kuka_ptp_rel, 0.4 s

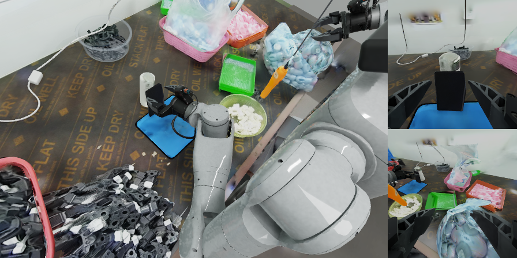R joints -148 -45 169 -100 34 26 79, 254 -504 283, 69 42 -59, 51 -86 -2, 79. L joints 87 -69 -42 -108 -29 17 57, 468 74 111, 94 8 -32, 7 -100 -4, 78. Camera 74 405 747, 28 -45 -85, -67 -73 16

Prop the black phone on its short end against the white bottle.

L: PTP_REL {A1 7.00, A2 1.95, A3 1.94, A4 -11.90, A5 3.58, A6 4.45, A7 5.43}
L: GRIP(78.8)
